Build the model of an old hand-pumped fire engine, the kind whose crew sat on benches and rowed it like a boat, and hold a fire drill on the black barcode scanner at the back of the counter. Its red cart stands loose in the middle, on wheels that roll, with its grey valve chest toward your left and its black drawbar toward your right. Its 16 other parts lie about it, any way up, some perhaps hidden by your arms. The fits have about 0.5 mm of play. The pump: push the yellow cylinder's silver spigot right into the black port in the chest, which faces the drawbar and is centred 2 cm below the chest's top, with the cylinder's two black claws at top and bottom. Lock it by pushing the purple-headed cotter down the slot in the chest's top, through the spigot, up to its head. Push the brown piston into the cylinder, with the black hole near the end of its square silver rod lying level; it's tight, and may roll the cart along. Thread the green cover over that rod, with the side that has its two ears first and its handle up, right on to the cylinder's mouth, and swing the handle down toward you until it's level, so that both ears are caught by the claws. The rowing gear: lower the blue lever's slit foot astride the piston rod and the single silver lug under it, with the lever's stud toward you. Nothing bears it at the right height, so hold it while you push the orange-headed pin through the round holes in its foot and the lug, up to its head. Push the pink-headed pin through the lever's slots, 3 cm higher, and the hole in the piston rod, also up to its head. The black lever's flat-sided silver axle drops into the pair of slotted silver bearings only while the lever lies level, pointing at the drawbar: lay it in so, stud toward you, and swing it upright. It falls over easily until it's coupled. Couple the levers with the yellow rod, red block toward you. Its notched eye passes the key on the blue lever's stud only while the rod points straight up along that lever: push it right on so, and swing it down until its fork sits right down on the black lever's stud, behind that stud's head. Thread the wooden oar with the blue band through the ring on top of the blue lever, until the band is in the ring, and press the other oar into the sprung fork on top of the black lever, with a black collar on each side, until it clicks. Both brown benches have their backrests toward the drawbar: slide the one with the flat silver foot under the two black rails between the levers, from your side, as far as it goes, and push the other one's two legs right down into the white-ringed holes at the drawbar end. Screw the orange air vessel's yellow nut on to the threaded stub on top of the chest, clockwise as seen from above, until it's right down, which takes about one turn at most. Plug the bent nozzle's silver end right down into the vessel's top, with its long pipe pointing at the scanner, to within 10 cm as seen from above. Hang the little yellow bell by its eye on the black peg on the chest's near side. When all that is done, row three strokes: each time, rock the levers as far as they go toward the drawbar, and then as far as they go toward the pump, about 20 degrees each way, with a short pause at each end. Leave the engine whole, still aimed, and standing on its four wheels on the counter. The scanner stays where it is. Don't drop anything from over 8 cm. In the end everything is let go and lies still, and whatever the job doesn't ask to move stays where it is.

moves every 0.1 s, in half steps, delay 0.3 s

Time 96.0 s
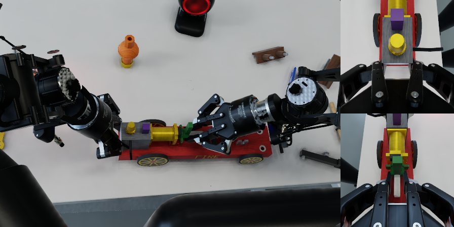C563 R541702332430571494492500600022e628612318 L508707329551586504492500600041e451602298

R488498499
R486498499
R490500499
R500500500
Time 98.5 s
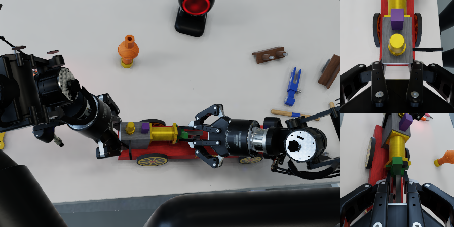C563 R539701333428563527493454589027e628615318 L508707329550586505491500600046e451602298

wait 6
R513482495 L490476499
R525464490 L482454498
R526450496498500496500 L477442506504498500500
R522446502497502492500 L479442510506494503500
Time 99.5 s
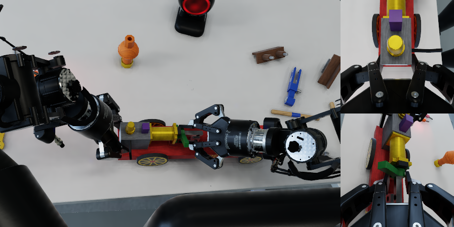C563 R539701332427563527493455589030e629614318 L508706328550586504492500600052e450601297

R512442505493502489500 L481442510510492503500
R506444505491502489500 L485442513512492503500
R501444508491502487494 L485442515516490504500
R501448506489502485494 L486438517518488506500
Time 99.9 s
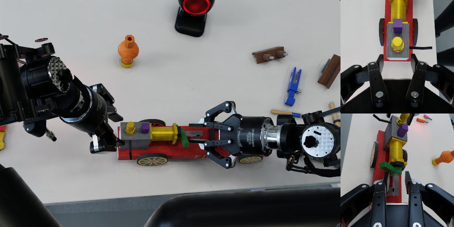C563 R543694330429566525492457590030e633608317 L505697329550586507490498599052e447595293

R497436508488502481486 L484430517520484506500
R495428508484504476489 L484422521524482506500
R478434516481504470484 L477412530531478507500
R466452523477506466489 L470402537537476508500
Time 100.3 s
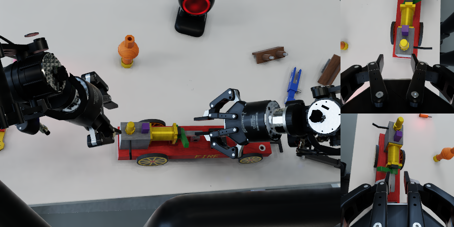C563 R544683330438576518490469595024e632595316 L502685331545587521482487597052e442586284

R468502519481504468489 L457412548539474508500
R479552510483504470500e390496516 L446424557541472508500
R490570499484504476500e405508511 L436452564539472508500
R490556501492500481500 L431474570537474508500
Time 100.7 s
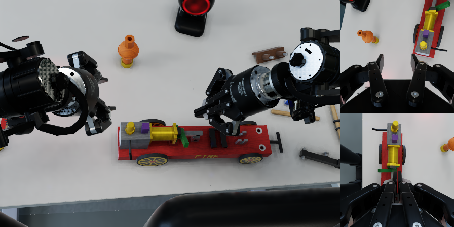C563 R541674333458590507490488599002e621583316 L496668338534582546468464587052e437581273

R494546497493500487500 L425498571533474507500
R496546496495502493500 L421512571531474507500
R500528496 L430526562526480506500
R502510496e480490494 L436534556520484506500
